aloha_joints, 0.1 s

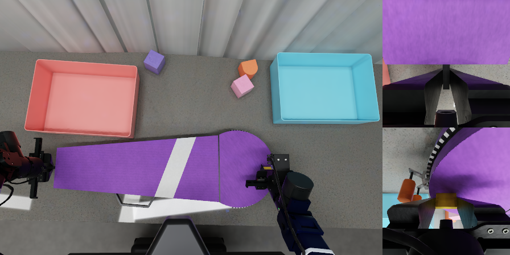R joints -6 84 27 5 -2 -7, 317 -270 115, 58 1 -81, -2 100 0, 34. L joints 29 118 71 -42 1 -61, 312 417 89, 0 0 -100, -100 -1 0, 8. Camera 307 -1 897, 17 -3 -98, 1 -100 3
[0.503, 2.054, 1.235, -0.734, 0.017, -1.072, 0.09, -0.113, 1.473, 0.465, 0.096, -0.033, -0.130, 0.41]

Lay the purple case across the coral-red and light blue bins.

[0.509, 2.053, 1.231, -0.733, 0.013, -1.069, 0.00, -0.117, 1.471, 0.465, 0.102, -0.043, -0.137, 0.00]
